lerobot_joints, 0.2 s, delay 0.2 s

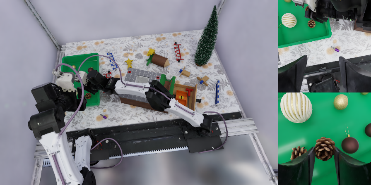R joints 62 156 137 -9 0 -12, 336 322 56, 41 78 -48, 91 -37 18, 36. L joints 14 37 65 -72 19 17, 153 301 251, 73 -15 -66, -19 -98 1, 63. Camera -167 44 881, 46 -3 -89, -11 -99 -2
{"right_j1.pos": 62.3, "right_j2.pos": 155.8, "right_j3.pos": 136.8, "right_j4.pos": -9.5, "right_j5.pos": 0.2, "right_j6.pos": -12.0, "right_grip.pos": 42, "left_j1.pos": 13.8, "left_j2.pos": 37.4, "left_j3.pos": 64.7, "left_j4.pos": -72.1, "left_j5.pos": 19.2, "left_j6.pos": 16.9, "left_grip.pos": 74}

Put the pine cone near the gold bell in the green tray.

{"right_j1.pos": 62.4, "right_j2.pos": 155.9, "right_j3.pos": 136.5, "right_j4.pos": -7.7, "right_j5.pos": 0.4, "right_j6.pos": -11.5, "right_grip.pos": 0, "left_j1.pos": 13.8, "left_j2.pos": 37.4, "left_j3.pos": 64.7, "left_j4.pos": -72.1, "left_j5.pos": 19.2, "left_j6.pos": 16.9, "left_grip.pos": 75}
